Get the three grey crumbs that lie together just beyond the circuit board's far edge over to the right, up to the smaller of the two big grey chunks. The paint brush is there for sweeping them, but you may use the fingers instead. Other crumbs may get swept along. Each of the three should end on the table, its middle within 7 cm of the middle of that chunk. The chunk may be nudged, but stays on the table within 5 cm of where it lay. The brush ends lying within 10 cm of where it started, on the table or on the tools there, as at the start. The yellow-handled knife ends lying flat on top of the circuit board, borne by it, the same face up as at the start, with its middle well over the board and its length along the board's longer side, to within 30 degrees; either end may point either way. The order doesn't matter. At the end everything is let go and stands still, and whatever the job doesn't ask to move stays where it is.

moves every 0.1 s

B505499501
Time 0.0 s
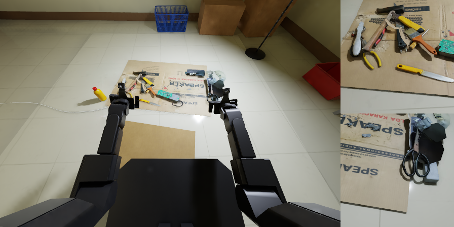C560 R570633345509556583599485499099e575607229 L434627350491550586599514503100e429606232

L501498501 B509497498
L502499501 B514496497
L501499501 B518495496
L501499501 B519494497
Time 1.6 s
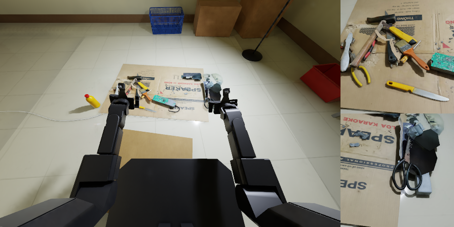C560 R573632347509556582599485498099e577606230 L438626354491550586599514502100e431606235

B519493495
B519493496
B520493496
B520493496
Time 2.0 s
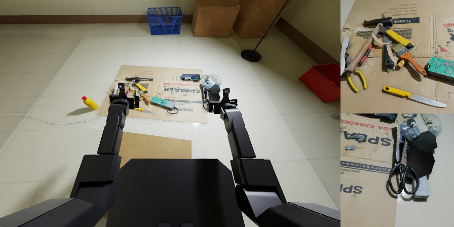C560 R569635347509556583599485499099e574608230 L434628352491550586599514502100e428608234

B520493496
B519493496
B519493496
B519493496
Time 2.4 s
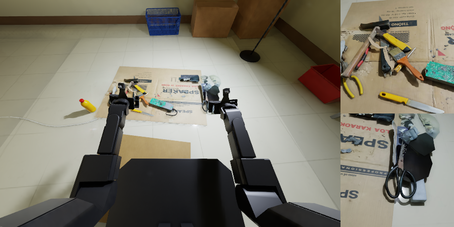C560 R576631344509556582599485499099e581604227 L441624350491550586599514502100e434604232

B519493496
B520493496
B520494495
B520494496
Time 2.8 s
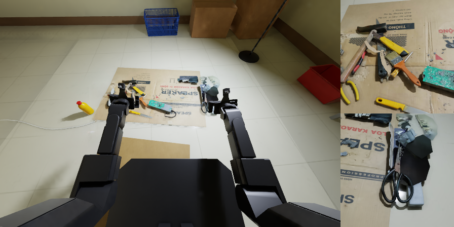C560 R575634349509556582599485499099e579607232 L439627355491550586599514502100e433607236

B520494496
B519493496
B519493496
B519493496
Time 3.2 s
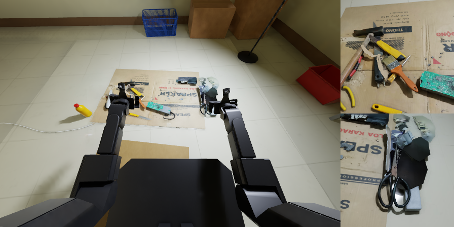C560 R575633350509556583599485499099e580607233 L440627354491550586599514503100e434606236

B519493495
B520493495
B520493496
B520493496
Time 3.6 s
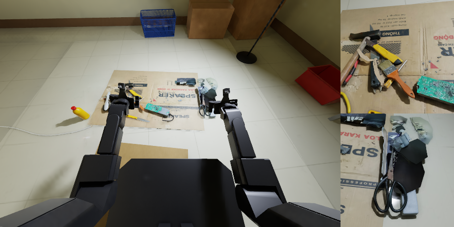C560 R572633352508556583599485500099e578607235 L437627356490550586599514503100e431607237

B520493496
B519493496
B519494496
B519494496
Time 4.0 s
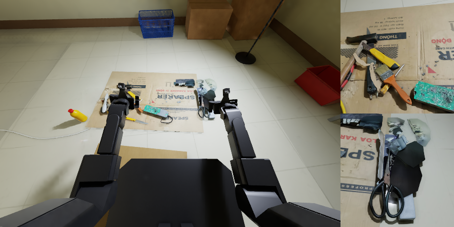C560 R575633350508556583599485501099e582606233 L439626353489550586599514504100e435606235

B519494496
B520493495
B520493495
B520493496
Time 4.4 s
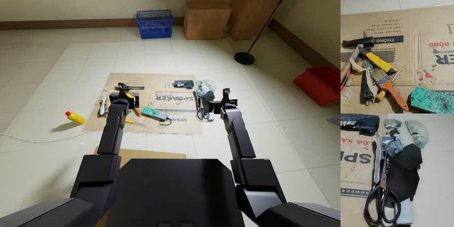C560 R573634350509556582599485499099e577607233 L437627356491550586599514502100e431607237

B520493496
B519493496
B519493496
B519493496
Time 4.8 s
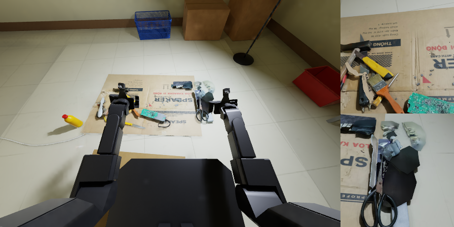C560 R575633351508556583599485500099e581607234 L440626355490550586599514503100e435606237

B519493496
B520494496
B520494496
B520494496
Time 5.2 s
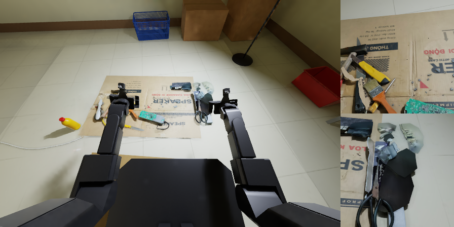C560 R578634350508556583599485500099e585607234 L443627354490550586599514504100e438607235

B520493496
B520493496
B519493495
B519493495
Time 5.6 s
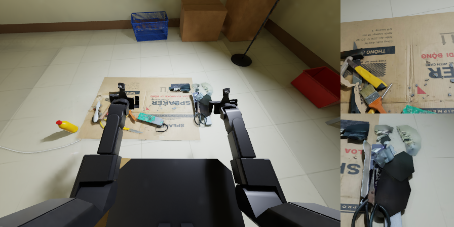C560 R575633348509556583599485499099e580607231 L439626353491550586599514503100e433606234

B519493496
B519493496
B520493496
B520494496
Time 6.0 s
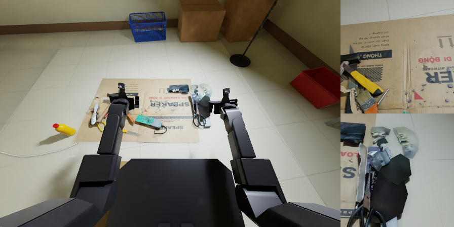C560 R573633346509556583599485499099e577607229 L437626351491550586599514503100e431606233

B520494496
B520494496
B520493496
B519493496
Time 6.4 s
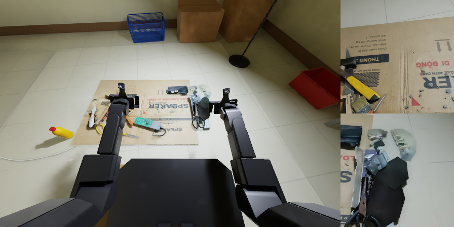C560 R575634347508556583599485500099e581607231 L439627351490550586599514504100e435607233

B519493496
B519493496
B519493495
B520493495
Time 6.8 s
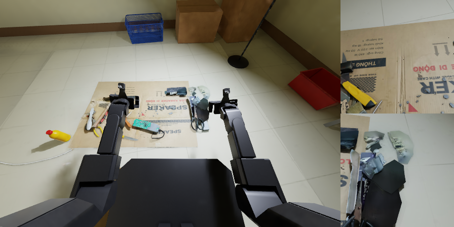C559 R571632348509556583599485500099e577606232 L436625353490550586599514503100e430605235

B520494496
B520494496
B520494496
B520493496
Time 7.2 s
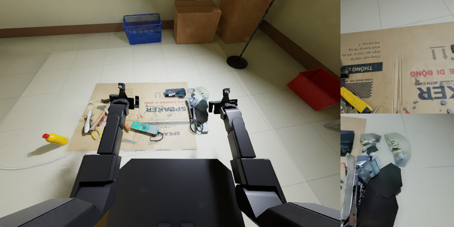C560 R573631344508556583599485500099e579605227 L438624348490550586599514503100e433604229

B520493496
B520493496
B519493496
B519493496
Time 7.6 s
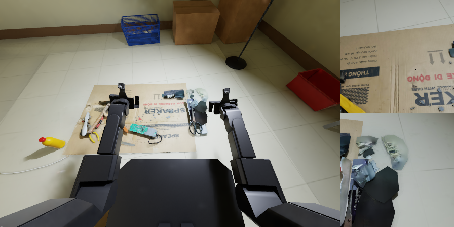C560 R576634349509556583599485500099e581608232 L440628354490550586599514503100e435608235

B519493496
B519494496
B520494496
B520494496
